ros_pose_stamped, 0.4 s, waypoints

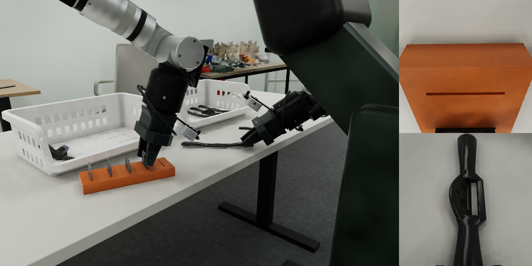R 97 -66 18, 61 54 -58, 66 -75 0, 25. L 157 247 49, 12 32 -94, -94 34 0, 43. Camera -387 640 307, 66 -69 -30, -73 -69 0
right_pose: {position: {x: 0.0972, y: -0.0658, z: 0.0176}, orientation: {x: -0.833, y: -0.312, z: -0.426, w: 0.162}}
right_gripper: {position: 0.0247}
left_pose: {position: {x: 0.1566, y: 0.2469, z: 0.0493}, orientation: {x: -0.564, y: 0.808, z: 0.099, w: 0.141}}
left_gripper: {position: 0.0432}

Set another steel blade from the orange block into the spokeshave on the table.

right_pose: {position: {x: 0.0972, y: -0.0657, z: 0.0177}, orientation: {x: -0.833, y: -0.313, z: -0.427, w: 0.162}}
right_gripper: {position: 0.0000}
left_pose: {position: {x: 0.1531, y: 0.2448, z: 0.0706}, orientation: {x: -0.574, y: 0.806, z: 0.084, w: 0.117}}
left_gripper: {position: 0.0000}
